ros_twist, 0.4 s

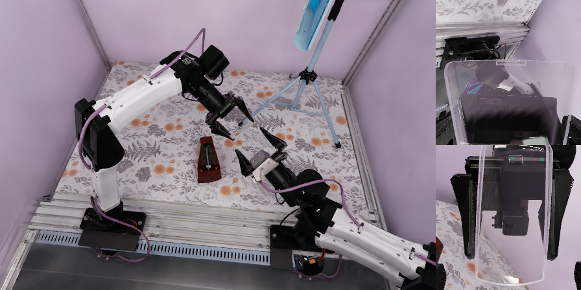R 181 -104 280, 74 66 16, 43 -64 64, 84. L 226 -74 281, -33 -75 -57, 46 -65 60, 69. Camera -182 -34 840, 53 3 -85, 9 -100 2

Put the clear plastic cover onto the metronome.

right_twist: {linear: {x: 0.024, y: 0.021, z: 0.006}, angular: {x: -0.01, y: -0.02, z: 0.01}}
right_gripper: {position: 0.085}
left_twist: {linear: {x: 0.000, y: 0.000, z: 0.000}, angular: {x: 0.00, y: 0.00, z: 0.00}}
left_gripper: {position: 0.059}
